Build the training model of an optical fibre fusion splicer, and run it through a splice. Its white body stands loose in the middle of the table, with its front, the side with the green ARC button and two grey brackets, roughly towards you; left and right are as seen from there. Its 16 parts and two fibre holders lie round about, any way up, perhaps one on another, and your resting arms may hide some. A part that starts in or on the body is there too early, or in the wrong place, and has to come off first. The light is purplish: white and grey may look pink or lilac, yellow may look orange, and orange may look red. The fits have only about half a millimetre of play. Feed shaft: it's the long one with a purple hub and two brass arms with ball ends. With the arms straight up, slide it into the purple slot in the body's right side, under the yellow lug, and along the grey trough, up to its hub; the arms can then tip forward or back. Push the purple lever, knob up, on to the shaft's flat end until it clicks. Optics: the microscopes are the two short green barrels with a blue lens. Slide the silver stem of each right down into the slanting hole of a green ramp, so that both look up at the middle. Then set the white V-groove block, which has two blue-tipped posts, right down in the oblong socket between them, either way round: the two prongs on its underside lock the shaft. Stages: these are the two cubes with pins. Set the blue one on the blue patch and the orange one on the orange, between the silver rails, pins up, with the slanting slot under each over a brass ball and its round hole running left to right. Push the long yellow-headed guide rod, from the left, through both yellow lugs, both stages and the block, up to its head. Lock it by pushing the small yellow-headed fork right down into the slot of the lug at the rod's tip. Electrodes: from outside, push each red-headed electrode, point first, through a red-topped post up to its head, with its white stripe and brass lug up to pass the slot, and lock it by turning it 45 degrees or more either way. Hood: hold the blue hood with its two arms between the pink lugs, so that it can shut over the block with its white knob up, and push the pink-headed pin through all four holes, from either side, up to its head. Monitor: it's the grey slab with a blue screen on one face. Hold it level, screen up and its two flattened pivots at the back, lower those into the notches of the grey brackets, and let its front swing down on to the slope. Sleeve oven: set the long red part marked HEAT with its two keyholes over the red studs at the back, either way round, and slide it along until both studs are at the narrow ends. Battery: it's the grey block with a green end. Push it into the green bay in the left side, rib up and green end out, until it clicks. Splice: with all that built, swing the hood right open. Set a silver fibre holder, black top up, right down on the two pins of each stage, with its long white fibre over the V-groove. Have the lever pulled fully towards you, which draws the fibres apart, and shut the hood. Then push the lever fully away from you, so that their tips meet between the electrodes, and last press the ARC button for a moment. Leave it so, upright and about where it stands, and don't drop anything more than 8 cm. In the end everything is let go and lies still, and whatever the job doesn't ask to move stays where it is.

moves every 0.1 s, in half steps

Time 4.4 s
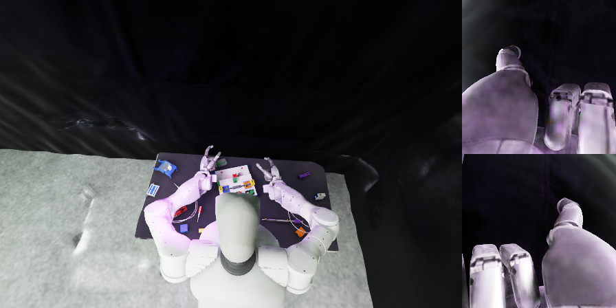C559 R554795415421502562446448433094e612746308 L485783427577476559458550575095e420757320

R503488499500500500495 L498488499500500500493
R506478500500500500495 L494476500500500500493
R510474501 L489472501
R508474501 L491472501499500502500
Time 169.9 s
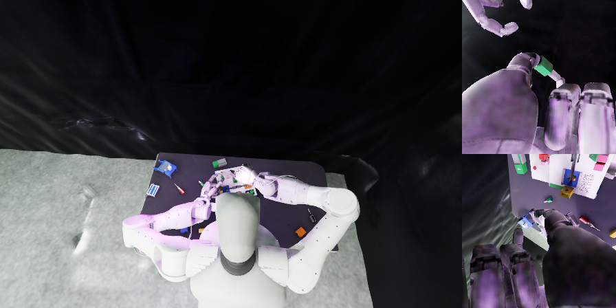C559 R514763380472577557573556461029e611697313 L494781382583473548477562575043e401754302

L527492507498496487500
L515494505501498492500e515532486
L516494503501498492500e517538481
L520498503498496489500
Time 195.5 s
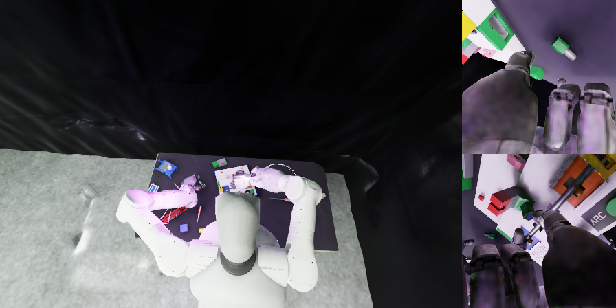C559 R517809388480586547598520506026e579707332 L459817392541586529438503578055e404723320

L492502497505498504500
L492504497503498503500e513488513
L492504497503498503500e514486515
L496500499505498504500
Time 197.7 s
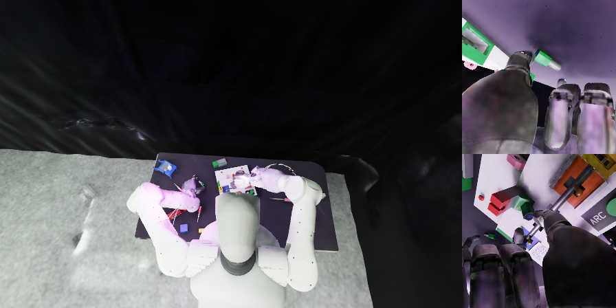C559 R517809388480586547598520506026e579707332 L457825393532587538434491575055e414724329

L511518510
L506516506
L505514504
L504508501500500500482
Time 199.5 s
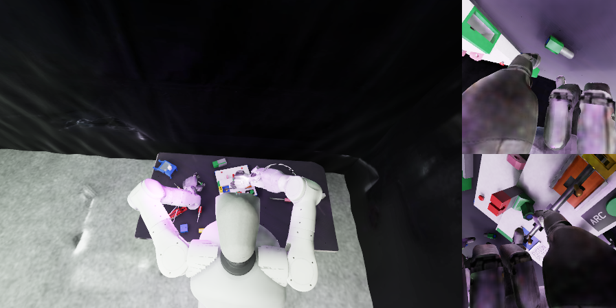C559 R517809388480586547598520506026e579707332 L459820395532586539435491575039e416718331

hold
hold
L500500500499514504490
L499498502499530508490
L499496504499534508500
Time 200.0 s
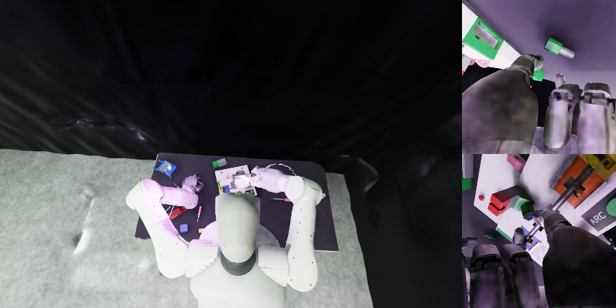C559 R517809388480586547598520506026e579707332 L459820395534588533447489584030e415717330

L499498502499534508500
L499498502499534510500
L499498502499534510500
L499498502499534508500
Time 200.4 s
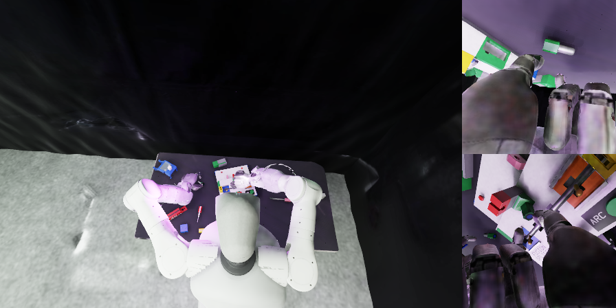C559 R517809388480586547598520506026e579707332 L459820395535591523472487595030e414715329

L499498502499532508500
L499498502499532508500
L502498501499534508500e497498497
L501498503499534510500e498500499
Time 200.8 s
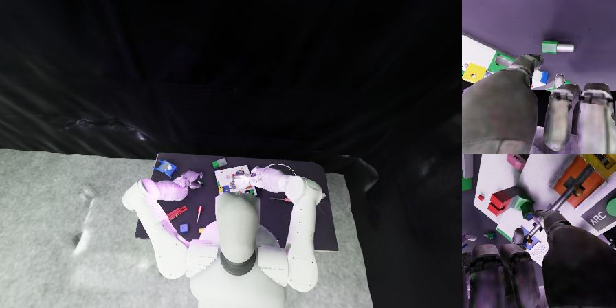C559 R517809388480586547598520506026e579707332 L459820395533593513498487599030e414714329

L499498502499534510500
L500498500499534508500
L499498502497534508500
L502498501497534509500
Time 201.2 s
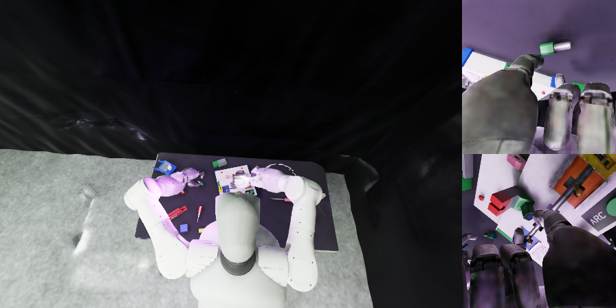C559 R517809388480586547598520506026e579707332 L459819395529596504525489596030e416714330

L502500501499534510500
L500500500499534508500
L500500500499534508500
L502498501499534510500
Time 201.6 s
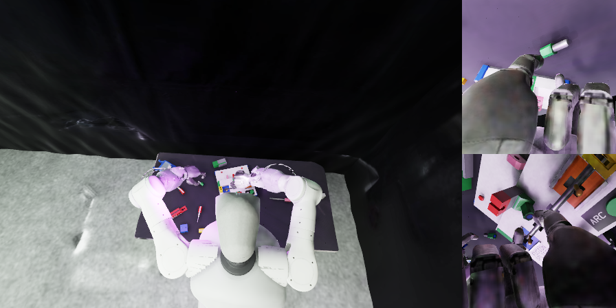C559 R517809388480586547598520506026e579707332 L458819395522597496550492586030e420715333

L503498499497534509500
L500500500497534508500
L500500500499534508500
L502500501500520506500
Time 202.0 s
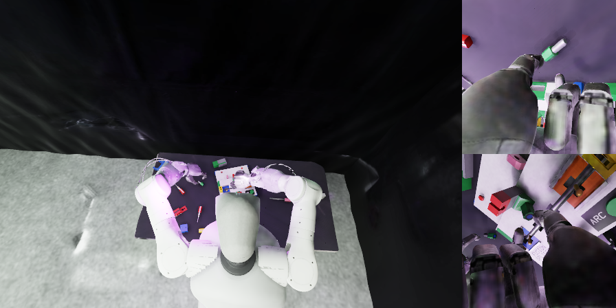C559 R517809388480586547598520506026e579707332 L458819395514599491569497572030e424716335

hold
Le491506495
Le491504495
hold
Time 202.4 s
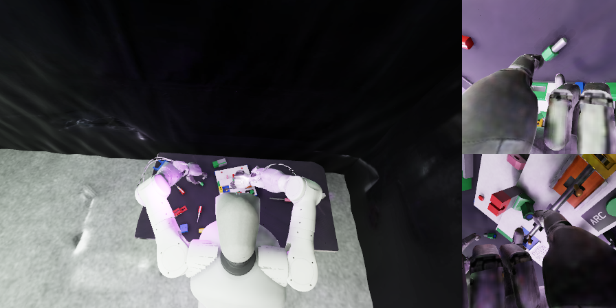C559 R517809388480586547598520506026e579707332 L459819395513599490570497571030e423717335

hold
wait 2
L503510499
L505522498
L505528498
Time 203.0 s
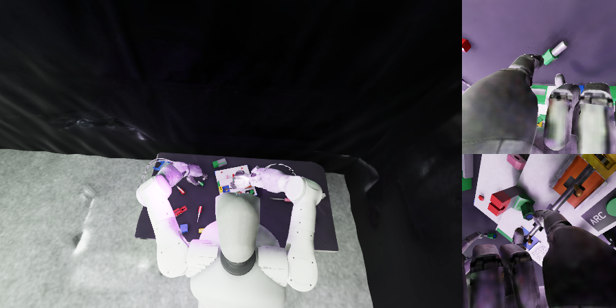C559 R517809388480586547598520506026e579707332 L459821395513599490570497571030e424719335

L505528498
L506526496
L505524498
L505522498499502497500e497526497
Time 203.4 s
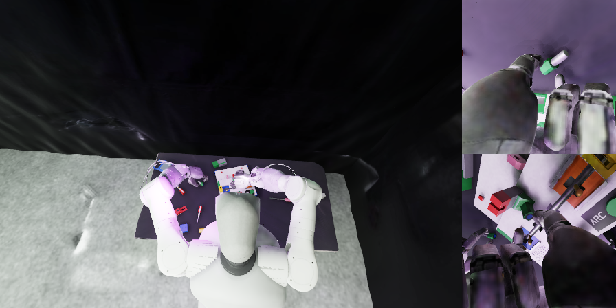C559 R517809388480586547598520506026e579707332 L460827395513599491570497571030e426723336

L503518497e495524496
L499516496
L501508498500500500481
L500502500500500500481
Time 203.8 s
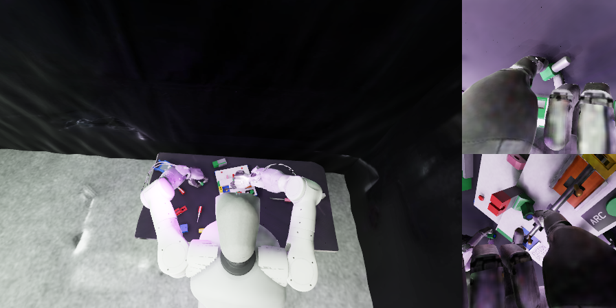C559 R517809388480586547598520506026e579707332 L460830394514598490570497571017e426727336

hold
hold
hold
L503500499500500500507
L500488500
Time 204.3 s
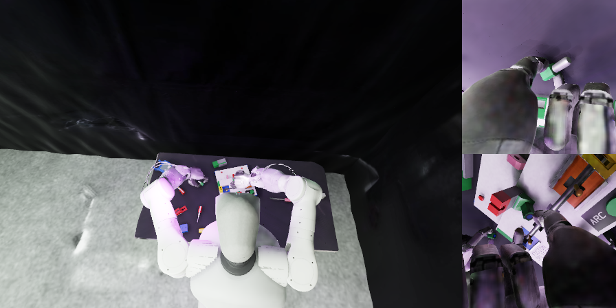C559 R517809388480586547598520506026e579707332 L461829394515598490570497571017e425726336

L499476502
L497472501
L498474499
L499472502
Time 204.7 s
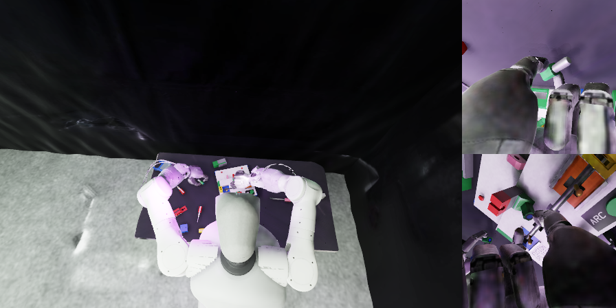C559 R517809388480586547598520506026e579707332 L461824394515598490570497571017e424722335

L499474502
L497486501
L497496501e489502494
Le491504495
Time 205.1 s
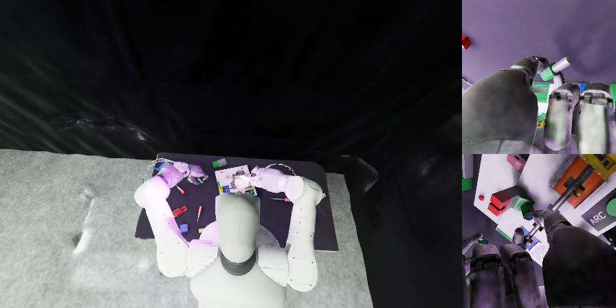C559 R517809388480586547598520506026e579707332 L461821394514598490571497571017e422720334

hold
hold
hold
R501490492499504502507 L503496497499498497500
R499480485497508503507 L508494494496496494500
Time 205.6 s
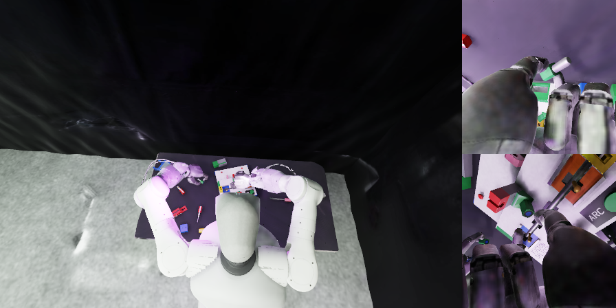C559 R517808387480586547598521503030e580705331 L461821394516598489570497572017e421720334

R498476487499508504500 L510492495496494494500
R498478487499508504500 L511492493496494494500
R498478487499508504500 L511490493494496494500
R496476486499508504500e498470493 L511490493494496494500
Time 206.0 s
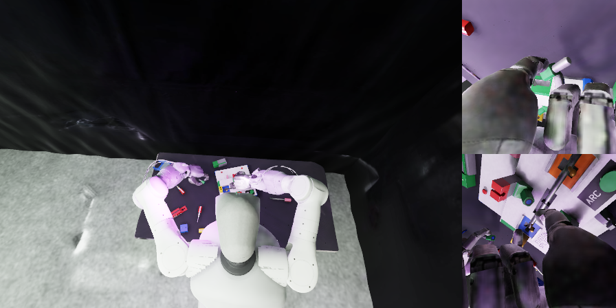C559 R517803384481586547597523497032e582700329 L463819392521597486567497574017e420719333

R497476484499508504500e494468494 L511490493496496494500
R498480487499506502500 L510492495496496494500
R498480489499506502500 L510492497496496494500e486506491
R498478487499508504500 L511492493496496494500e484506490
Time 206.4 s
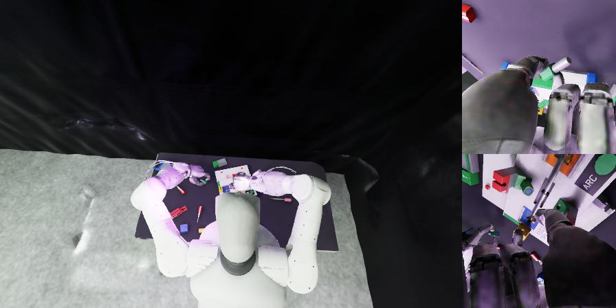C559 R516798380481586547596525492032e583695328 L466817391526595483564496577017e418720332

R498476487499508504500 L509492492496494494500
R498476487499508504500 L510492495496494494500
R498476487499508504500 L510492495496496494500
R499478485499508504500e499476489 L510492495494496494500
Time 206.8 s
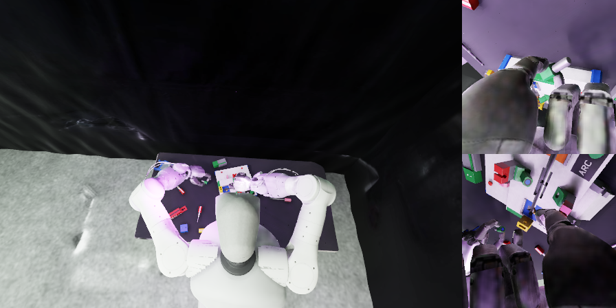C559 R515793377482586547595528486032e585691325 L468815390530593481561496579017e417720331

R497478484499508504500e498476489 L511490493494494494500
R496480488499506504500 L509492492496496494500
R498480489499506504500 L508492496498496495500e486508491
R498478487497508503500 L510492495496496494500e485508489
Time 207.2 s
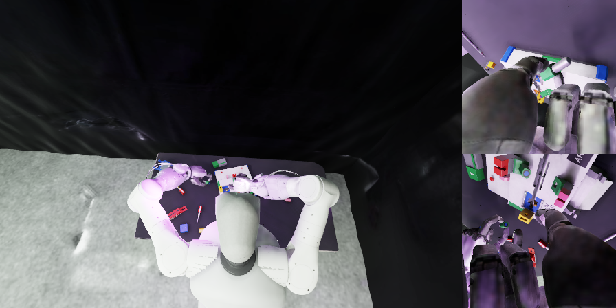C559 R515789374482587547594530481032e585687324 L470813389535591479559496581017e415720330

R498476487499508504500 L509492492494494494500
R499476485499508504500 L511490493494496494500
R499476485499508504500 L510490495496496494500
R496476486499508504500 L511492493496496494500
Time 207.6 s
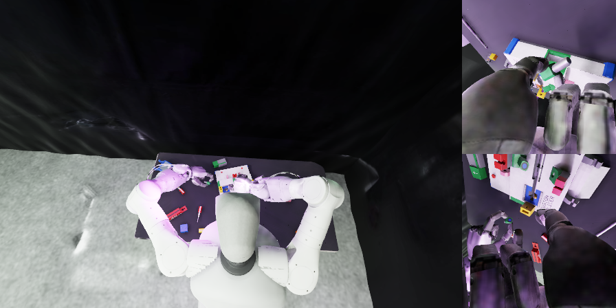C559 R514784371482587546591532475032e587683321 L472812387540589476556497583017e413720329

R496478486499508504500 L510492495496494494500
R498480487499508502500 L508492494496494494500
R498480487499508504500e523496487 L508492494496496494500e487510489
R498478487499508504500e526498486 L510492495496496494500e487512489
